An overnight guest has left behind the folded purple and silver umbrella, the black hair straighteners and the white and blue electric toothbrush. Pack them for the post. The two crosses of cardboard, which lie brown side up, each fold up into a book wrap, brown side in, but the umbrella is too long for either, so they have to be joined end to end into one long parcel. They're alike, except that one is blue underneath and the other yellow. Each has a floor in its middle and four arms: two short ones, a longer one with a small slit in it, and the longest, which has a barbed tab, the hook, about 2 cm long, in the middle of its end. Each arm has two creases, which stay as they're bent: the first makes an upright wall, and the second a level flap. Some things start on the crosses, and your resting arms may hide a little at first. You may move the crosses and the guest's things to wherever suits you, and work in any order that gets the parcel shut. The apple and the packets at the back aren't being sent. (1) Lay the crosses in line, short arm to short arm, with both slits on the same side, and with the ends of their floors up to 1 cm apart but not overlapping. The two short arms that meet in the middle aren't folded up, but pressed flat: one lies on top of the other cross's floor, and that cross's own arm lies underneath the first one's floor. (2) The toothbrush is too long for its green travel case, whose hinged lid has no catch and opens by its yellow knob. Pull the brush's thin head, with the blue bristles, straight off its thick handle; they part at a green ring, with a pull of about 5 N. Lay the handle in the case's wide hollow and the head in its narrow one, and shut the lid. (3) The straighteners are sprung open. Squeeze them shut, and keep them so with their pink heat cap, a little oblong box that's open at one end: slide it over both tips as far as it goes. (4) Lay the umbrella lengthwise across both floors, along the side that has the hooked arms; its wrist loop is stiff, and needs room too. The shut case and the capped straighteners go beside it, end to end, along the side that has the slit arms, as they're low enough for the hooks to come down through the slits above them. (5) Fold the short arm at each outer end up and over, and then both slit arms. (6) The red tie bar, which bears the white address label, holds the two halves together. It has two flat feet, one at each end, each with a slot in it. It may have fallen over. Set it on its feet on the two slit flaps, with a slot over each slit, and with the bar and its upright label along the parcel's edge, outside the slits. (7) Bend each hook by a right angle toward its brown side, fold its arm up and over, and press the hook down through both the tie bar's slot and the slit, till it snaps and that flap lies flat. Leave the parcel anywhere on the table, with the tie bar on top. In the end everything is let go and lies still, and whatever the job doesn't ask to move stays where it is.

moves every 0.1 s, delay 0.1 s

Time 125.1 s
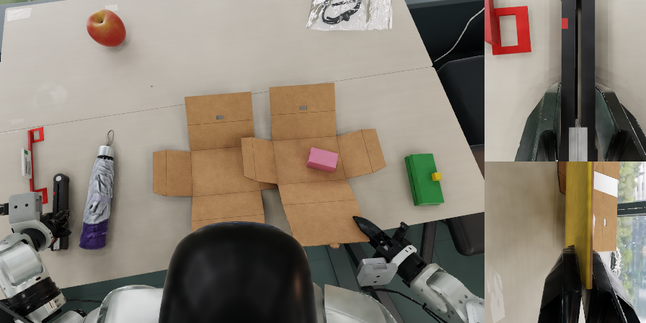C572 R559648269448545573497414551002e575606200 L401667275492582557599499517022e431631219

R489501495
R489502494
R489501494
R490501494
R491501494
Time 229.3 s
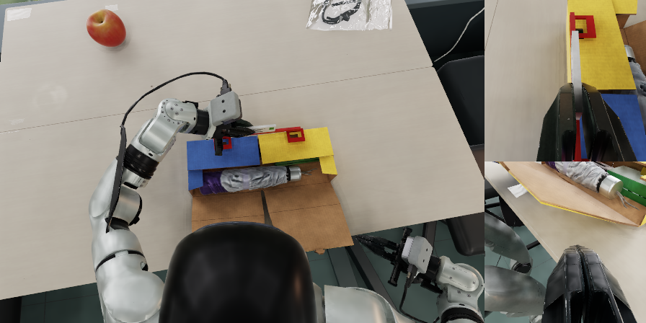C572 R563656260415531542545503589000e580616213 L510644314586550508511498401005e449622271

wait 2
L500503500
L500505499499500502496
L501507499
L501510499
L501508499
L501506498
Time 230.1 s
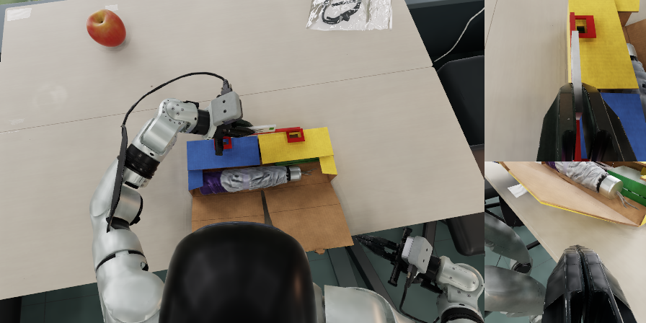C572 R563656260415531542545503589000e580616213 L511645314586551508511498401005e449622272

L500505498
L500505498
L501504498
L500504498
L500504498
L500502499
hold
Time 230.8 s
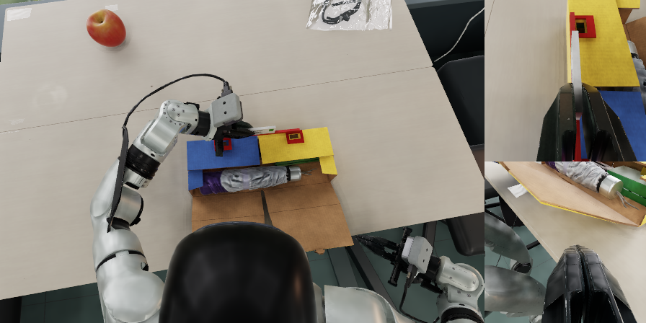C572 R563656260415531542545503589000e580616213 L511646314585551508511497401005e449623271

hold
L501501499500500501524
L500501499500500501524
L500500500500500500516
hold
hold
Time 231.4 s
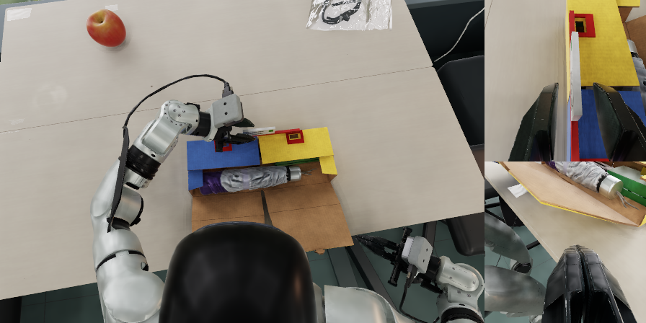C572 R563656260415531542545503589000e580616213 L511646314585552508511497401027e449623271

hold
hold
L497490500
L493480499
L491473499
L492470498
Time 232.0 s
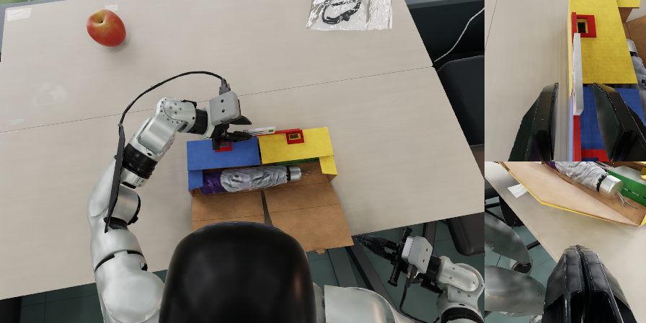C572 R563656260415531542545503589000e580616213 L509643314584553509511498401027e447621271

L484476490500500494500
L474481483501499489500
L470482478503499486500
L482482484504500489500
L483481484504500489500
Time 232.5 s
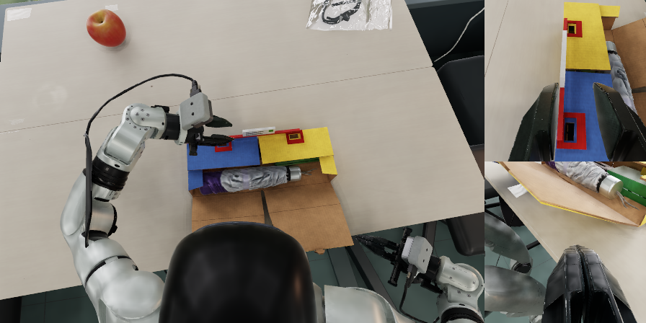C572 R563656260415531542545503589000e580616213 L498636309589545511514497401027e438621264

L477483481503499487500
L469484478503498486500
L480483485504499489500
L480484484505499489500
L475489480504499488500
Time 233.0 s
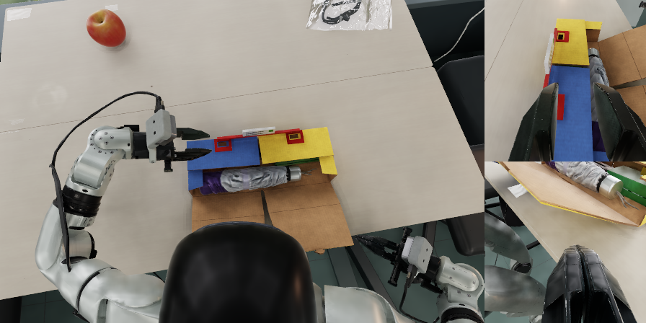C572 R563656260415531542545503589000e580616213 L488632302594530515516497401027e430622252

L469491476504498487500
L479488484505499491500
L479492484506498492473
L476499479505497492473
L471504474504496491487
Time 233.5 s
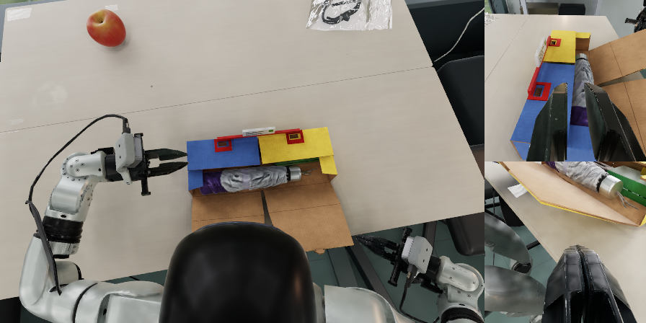C572 R563656260415531542545503589000e580616213 L477632293597516519519498402007e427623239

L480499484504497494500
L485504483503497496500
L486513477502497497500
L484520470501496497500
L489513480502498499500
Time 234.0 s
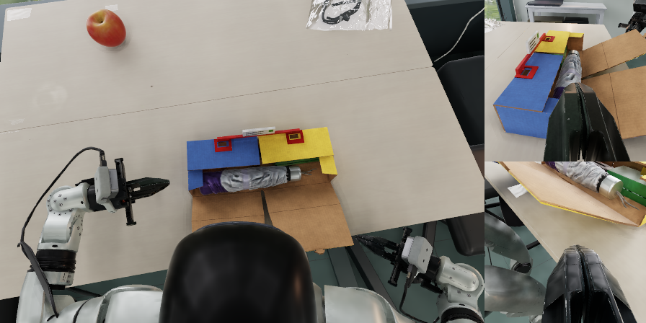C572 R563656260415531542545503589000e580616213 L468636282597506524524498403000e427625227

L494514478501498501500
L498519473500497502500
L500524465499496502500
L501515476
L504515476499499503500e503492482
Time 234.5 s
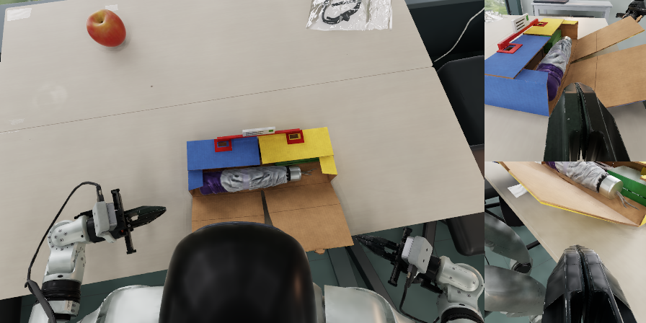C572 R563656260415531542545503589000e580616213 L466644271595506530530499405000e430627215

L507519471498498504500e504490479
L510523465497497504500
L509516475499498503500
L508514478498499503500
L508513479497499502500
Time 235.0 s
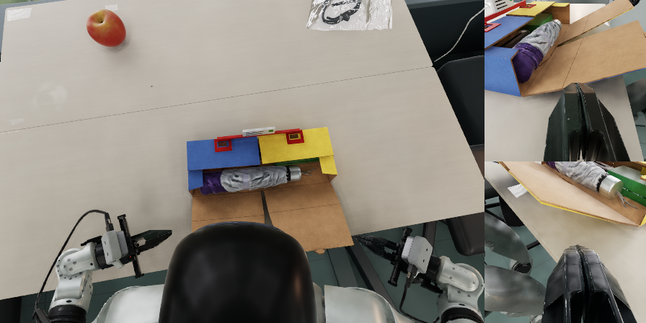C572 R563656260415531542545503589000e580616213 L468651261593512534534501406000e433626207

L508513479497499502500
L507511482497499501500
L506509484497500501500
L505508485496500501500e501493493
L505507486496499501500
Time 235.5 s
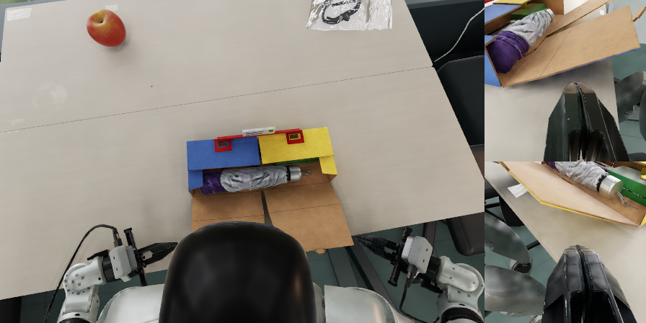C572 R563656260415531542545503589000e580616213 L471655256592515535535503407000e436626203

L505507486496499500500
L504507487497499500500
L504507487497499500500
L503506489496499500500
L502504491496500499500
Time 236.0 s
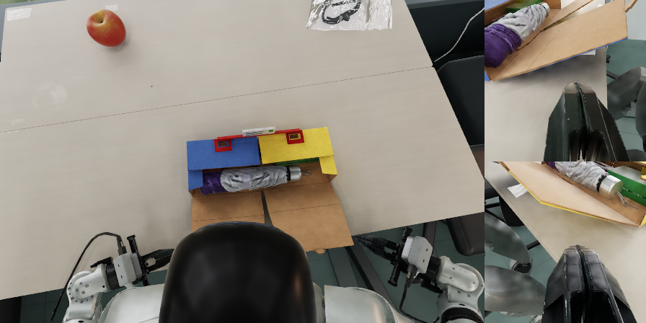C572 R563656260415531542545503589000e580616213 L472657253592517537537503407000e437625201

L502503492496500499500
L502502492496500499500
L502501493496500499500
L502502493496500499500
L502501496
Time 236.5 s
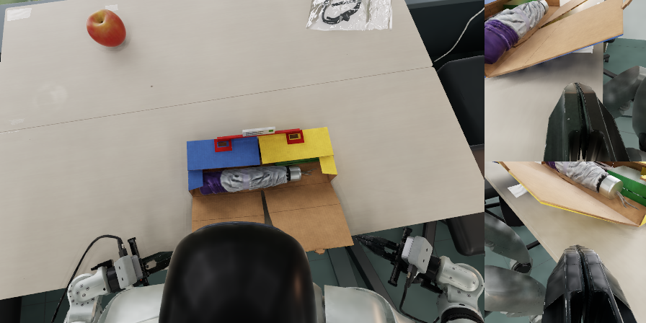C572 R563656260415531542545503589000e580616213 L472658252592517536537501407000e438625201

L501501497
L500500498
hold
hold
hold
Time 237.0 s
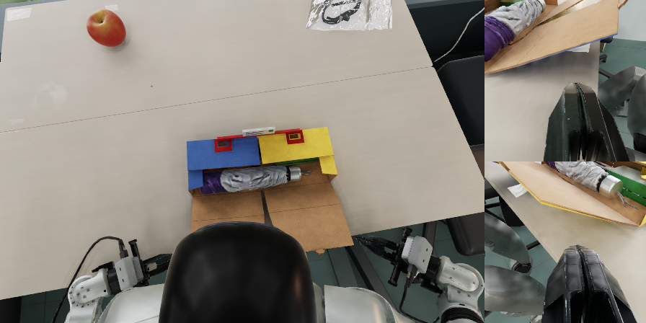C572 R563656260415531542545503589000e580616213 L472658251592518536537499407000e438625200

hold
Le511509495
Le523518492
Le531524493
L499501499e526521497
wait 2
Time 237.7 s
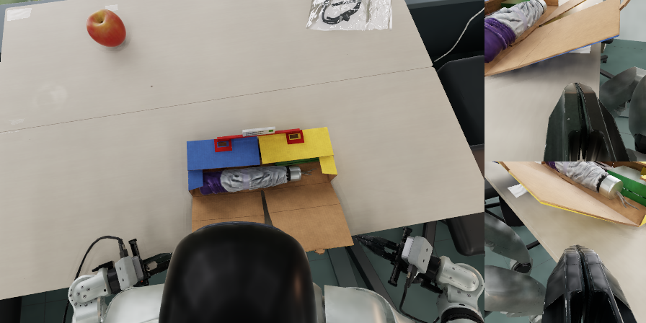C572 R563656260415531542545503589000e580616213 L472658251592517536537500407000e446630198

hold
hold
hold
hold
hold
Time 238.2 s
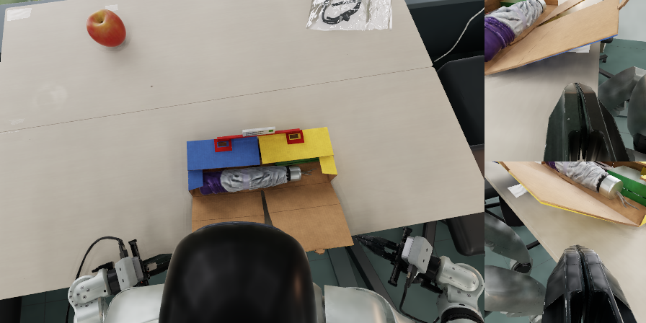C572 R563656260415531542545503589000e580616213 L472658251592518536537499407000e448632198

hold
hold
hold
L508500502
L516499503
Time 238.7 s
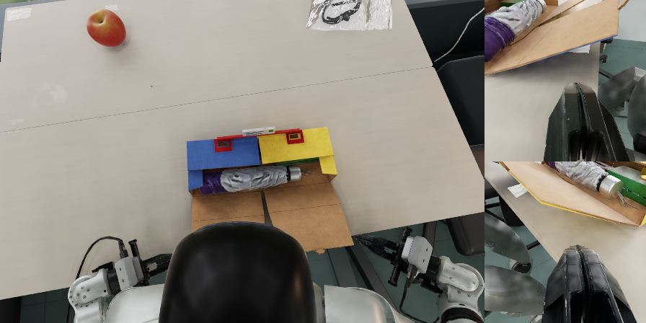C572 R563656260415531542545503589000e580616213 L473658251592518536537499407000e448632197

L522498503
L524498502e496491496
L524498502498500500500e494491496
L525498502
L517498502
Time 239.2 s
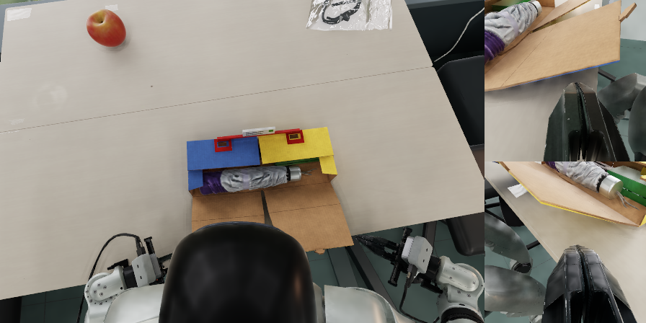C572 R563656260415531542545503589000e580616213 L481657252591519536537499407000e448630196

Re502496503 L509499500
Re502496504 L503492504
L502484509
L501479513
L500477516
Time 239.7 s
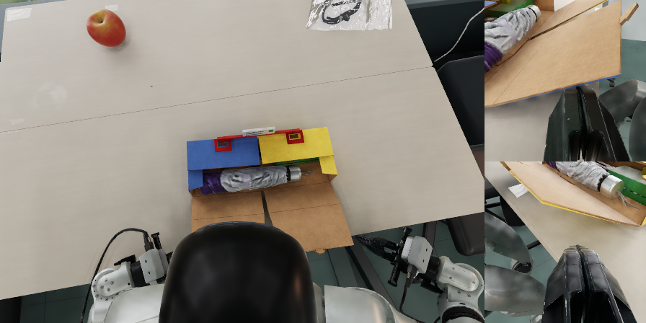C572 R562656260415531542545503589000e580615214 L484655254591520535536498407000e447630196

L500478518
L499479519
L499481520
L499482521
L499485522
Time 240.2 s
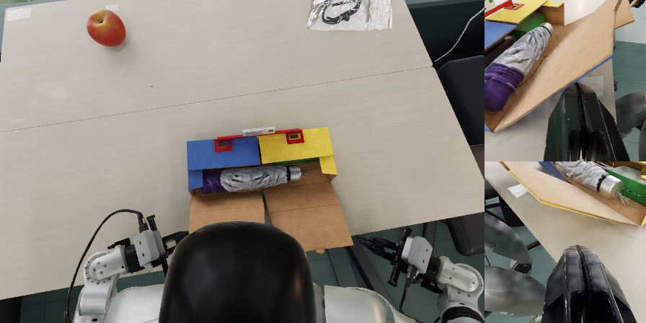C572 R562656260415531542545503589000e580615214 L484647262591519535536499407000e442630201

L498486522
Re503496505 L498489523
Re503495505 L498490524
R490499499 L497493525
R479498499499501499500 L496496525
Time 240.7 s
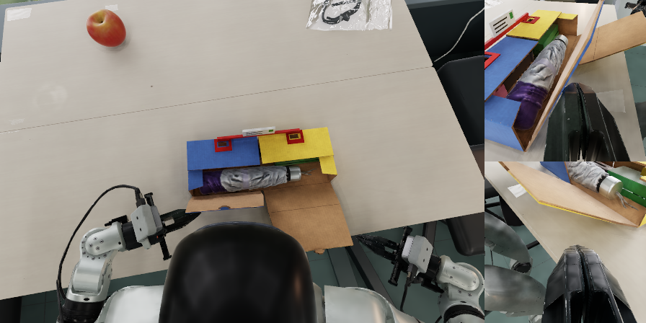C572 R563656260415531543546502589000e581613215 L483641272592519535536499407000e436632210

R469497497498498499500 L496499526
R466497498 L497502526
R477498498 L498503517
R488499498 L498502508
R496500498 L503490495498502503500
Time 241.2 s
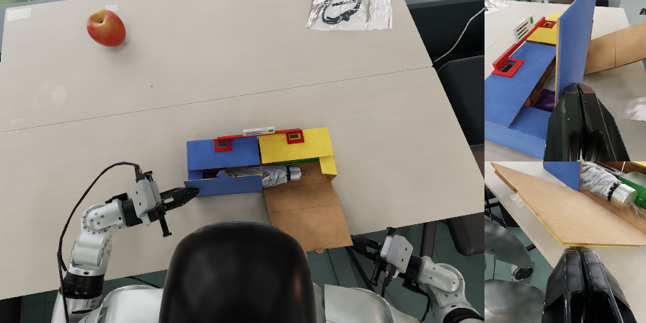C572 R553655260416533543547503588000e582608214 L483641281592518536536498407000e433634220

R497500497 L509477487498505506500
R497501497 L514465489498508509500
R497500498 L515460496497509510500e476466533
R498500498 L512468500497507509500e481468533
L511471500495506508500
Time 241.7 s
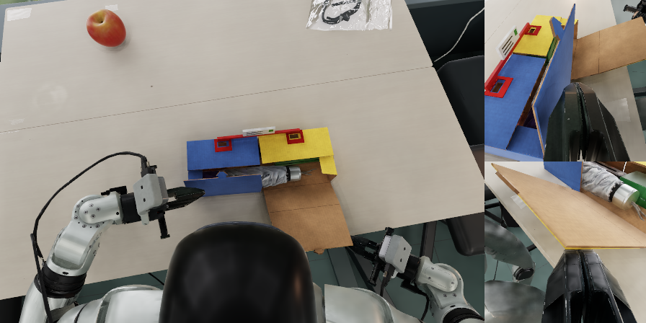C572 R553655260416533543546503589000e582607214 L487630278591532525527500404000e427625227

L510471502496506507500
L509472503496506507500
L505483503495502503500
L505491509496500501500
L505495514
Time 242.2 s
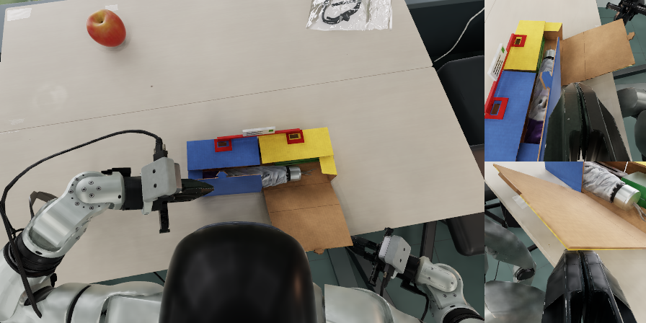C572 R552655260416533542546504589000e582607214 L491620277589543514516500401000e423611239

L506496516
L504498514498498499500
L503498513
L502498513
L502498512
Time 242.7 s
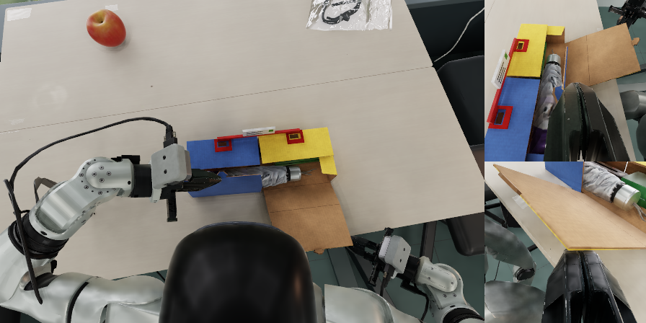C572 R552655260416533542546504589000e582607214 L495619281589544512515498401000e424607246

L502497512500498500500
L501497512
L500497510
L498497509501497500500
L498495508502497500500
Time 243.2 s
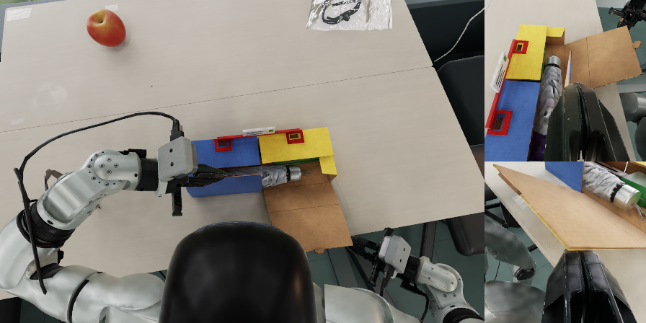C572 R552655260416533542546504589000e582607214 L497620282589544510514495401000e425608249

L498495508502498500500
L498495507
L498495507
L498496505
L499497503
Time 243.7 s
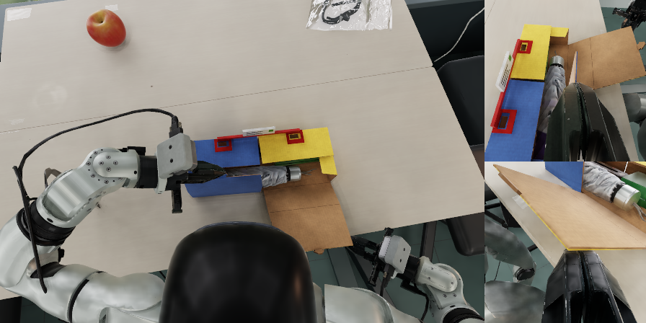C572 R552655260416533542546504589000e582607214 L496619284589544512516496401000e425608250

L499498502
hold
hold
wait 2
Re496506488
Re490514477
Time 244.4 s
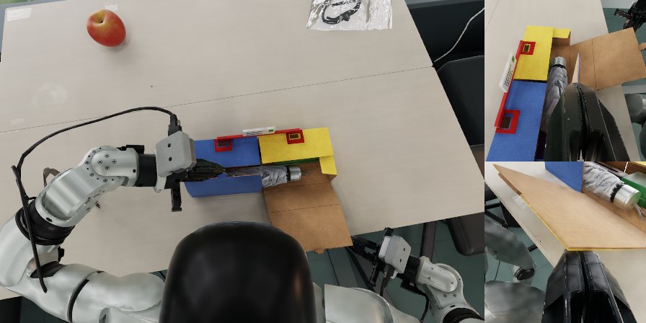C572 R552655260416533543546504589000e581608214 L496619285589544513516497401000e426608250

Re485521472
R502499502e482524475
R502499501e478528477
R503499500e475532479
R503500499e472535483
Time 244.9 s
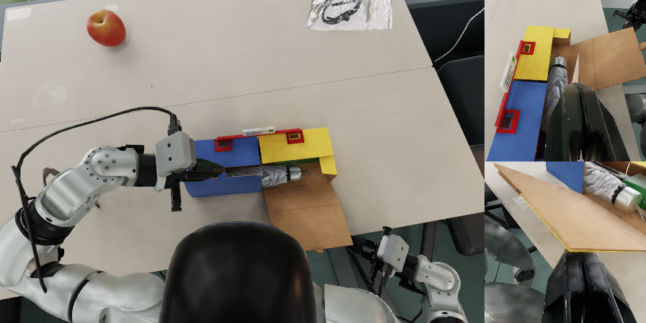C572 R552655260415532542545503589000e576617205 L496619285589544513516497401000e426608250

R504500498e470536489
R504500498498502499500e469536494
R503501498498502499500
R502501498498502500500
R500501498
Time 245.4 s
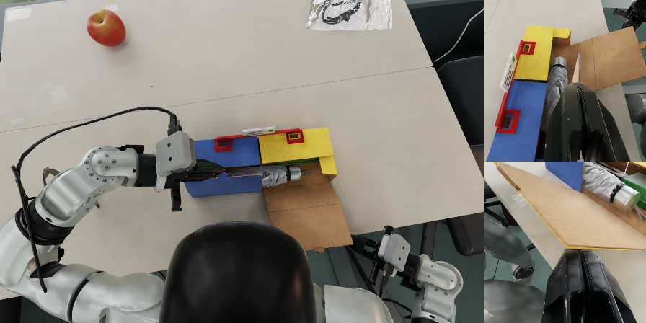C572 R552655260416534541545502589000e567628202 L496619285589544513516497401000e426608250

hold
hold
hold
hold
hold
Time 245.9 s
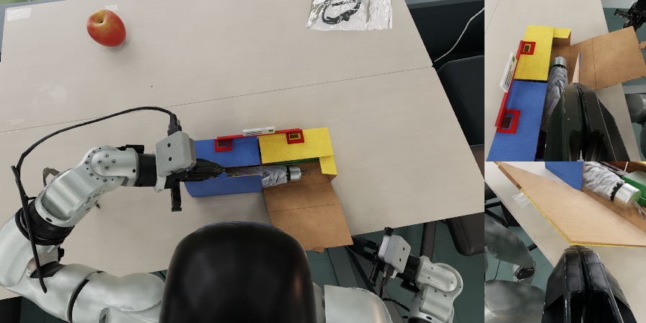C572 R552655260416533542546504589000e565630202 L496619285589544513516497401000e426608250

hold
hold
R497494505500500499500
R495488510500499498500
R495483514
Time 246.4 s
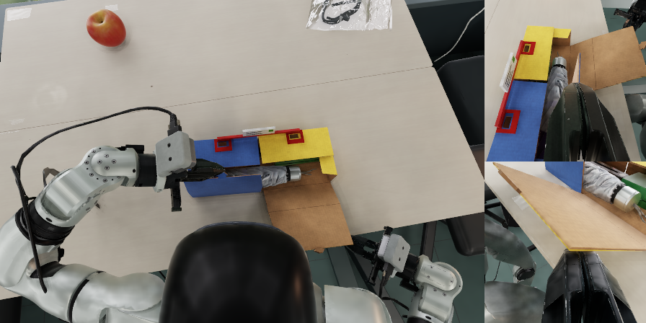C572 R552654261416534542545503589000e566629203 L496619285589544513516497401000e426608250

R496481515e519481505
R497480518500499501500e521479508
R496481519
R496483521501500503500
R497484522
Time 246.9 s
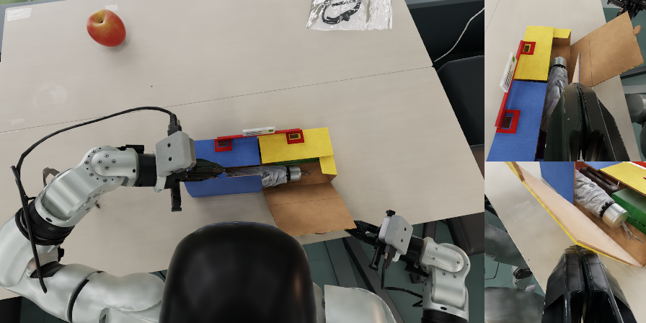C572 R551647267416537539543503590000e573623206 L496619285589544513516497401000e426608250

R497487522500499502500e514491518
R497488523e514491520
R498491524
R499492525500501502500
R499495525
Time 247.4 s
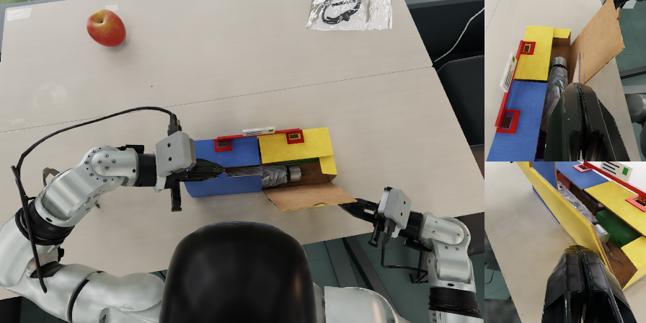C572 R549642277414536537540503591000e578621214 L496619285589544513516497401000e426608250

R499497525499500501500
R499500525
R500502525499500501500
R501503516
R503503508
